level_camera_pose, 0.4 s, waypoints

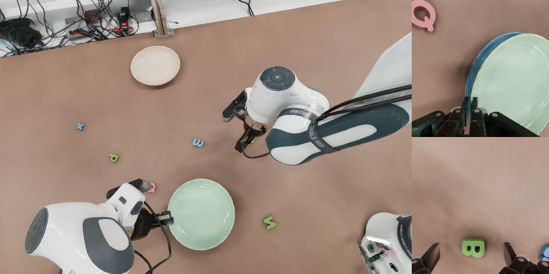R 149 732 292, 0 100 0, 65 0 76, 84. L -111 693 23, 44 89 10, 87 -45 21, 3. Camera 747, 0 92 38, 100 0 0
R537683323500600500565500576084 L472673256544589510587455521003

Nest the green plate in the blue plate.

L473676257542590511588457521000
